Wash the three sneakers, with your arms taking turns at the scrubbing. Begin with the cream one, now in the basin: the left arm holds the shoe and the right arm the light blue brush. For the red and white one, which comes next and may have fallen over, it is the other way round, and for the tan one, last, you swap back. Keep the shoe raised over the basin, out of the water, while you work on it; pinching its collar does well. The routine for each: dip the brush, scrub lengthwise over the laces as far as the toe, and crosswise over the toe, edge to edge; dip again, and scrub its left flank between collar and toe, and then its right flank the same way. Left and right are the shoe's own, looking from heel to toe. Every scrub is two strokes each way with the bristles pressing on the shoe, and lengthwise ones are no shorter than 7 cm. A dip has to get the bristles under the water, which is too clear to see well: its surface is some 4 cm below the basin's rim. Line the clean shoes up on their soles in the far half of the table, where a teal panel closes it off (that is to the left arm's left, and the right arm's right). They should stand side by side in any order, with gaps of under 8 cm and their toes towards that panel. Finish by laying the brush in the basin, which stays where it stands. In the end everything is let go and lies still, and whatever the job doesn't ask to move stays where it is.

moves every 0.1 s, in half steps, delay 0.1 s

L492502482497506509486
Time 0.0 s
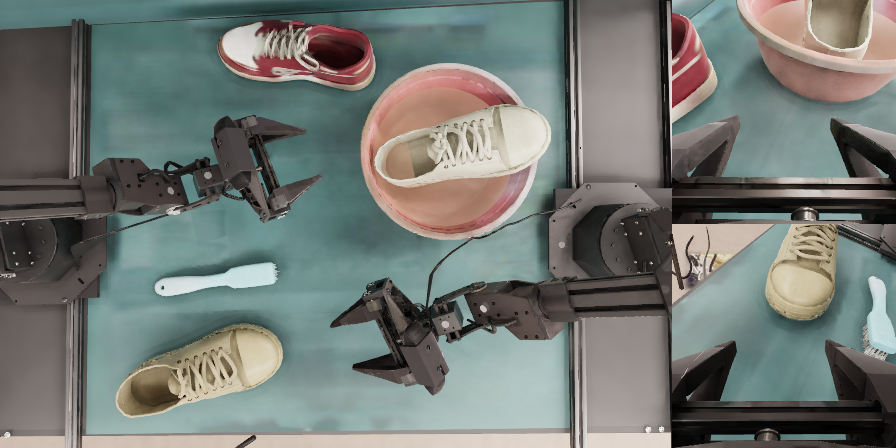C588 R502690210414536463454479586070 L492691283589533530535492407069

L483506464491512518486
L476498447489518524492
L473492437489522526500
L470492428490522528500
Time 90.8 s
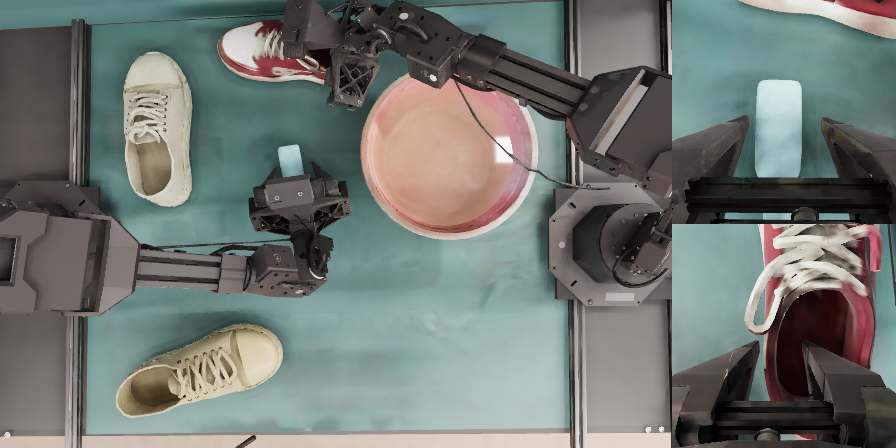C588 R496701319465594503512501599033 L483705281488556582599497517055

R493516491 L490518503
R495512490 L489516502
R498512489 L490512503
R501512490 L489510502
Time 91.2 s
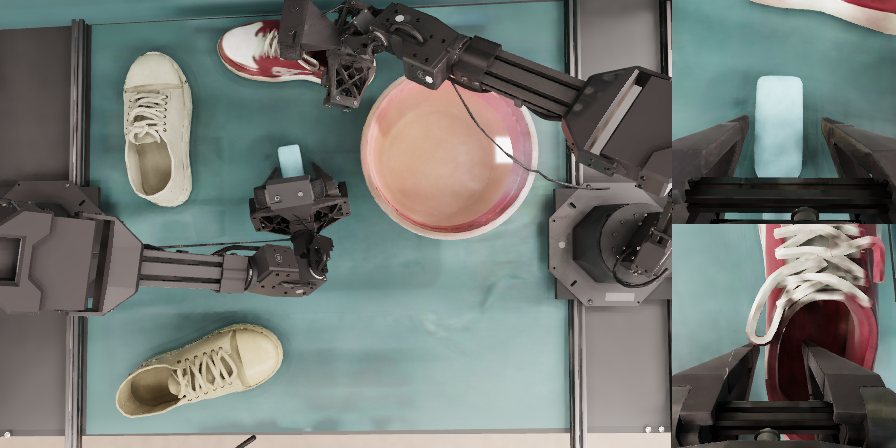C588 R495702319464593504512501599033 L483706281488556582599497517055

R503510492 L490508503
R503510492 L490510503
R503508492 L490508503
R503508492 L491508501
R502506494 L495504502
R504506495
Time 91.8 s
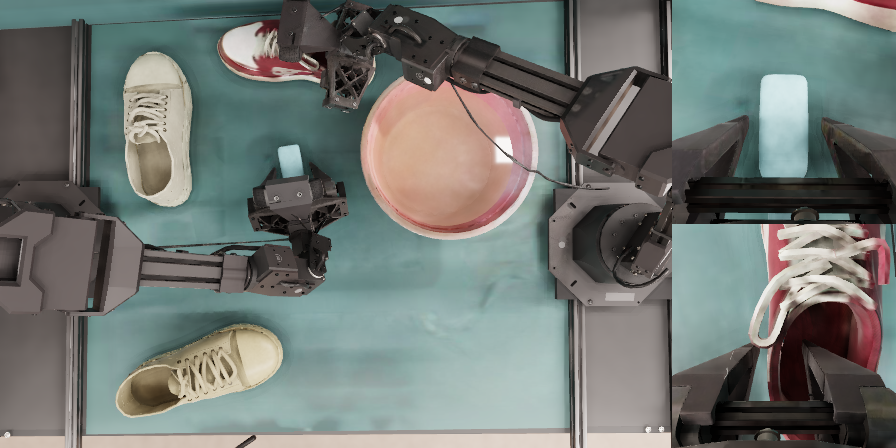C588 R495703319464593504511501599033 L482707281487556582599498516055

hold
hold
R502496501
R499496502
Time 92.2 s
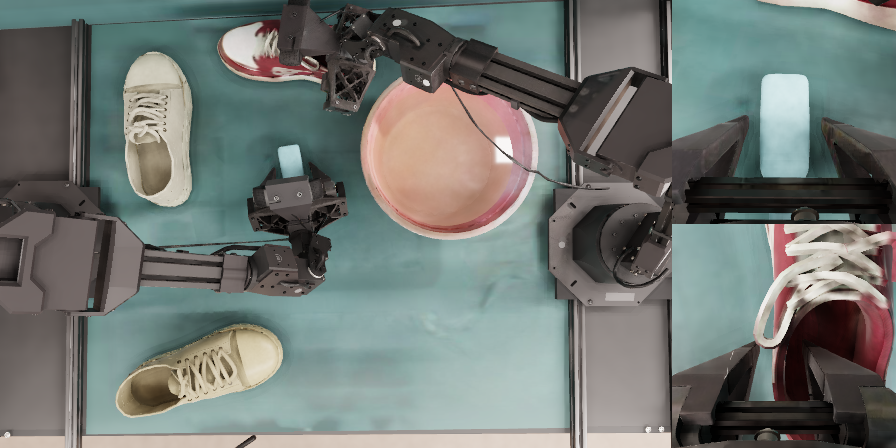C588 R495704318465594503511501599033 L482708281487556582599498516055

R499494502
R499496502
hold
R499496502
R498496499
R499496502
hold
hold
R500496500
hold
R498496499
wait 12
R499498502500500500467 L501498498500498500460
R500498500500500500467 L498498499499498502460
R498498499500500500482 L500500500500500500460
R499498502499500502490 L503500499500500500469
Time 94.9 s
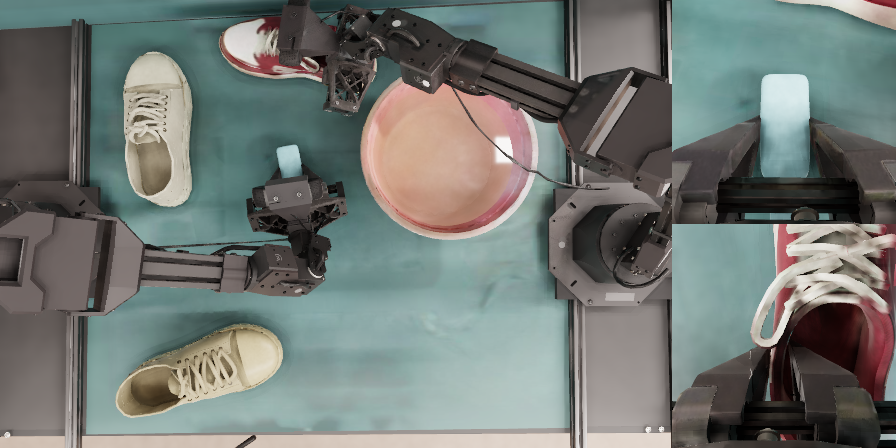C588 R495704318466594503512502599011 L481708281486556582599499517032

R499498502500500500489 L503500499500500500469
R500500500500500500489 L503500499500500500469
R497490501 L503492499
R499486502 L502484501
R499470502 L502466501
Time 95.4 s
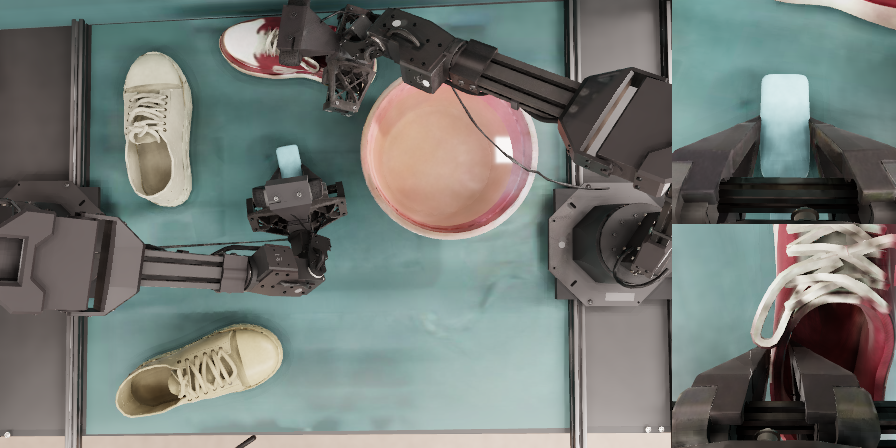C588 R495704318466594502512502599011 L481707281486556582599500517031

R497458501 L504450499
R495438502 L505436504495504496490
R492420506502500505490 L506430508493508495490
R502402501509500505490 L504432514488512498490
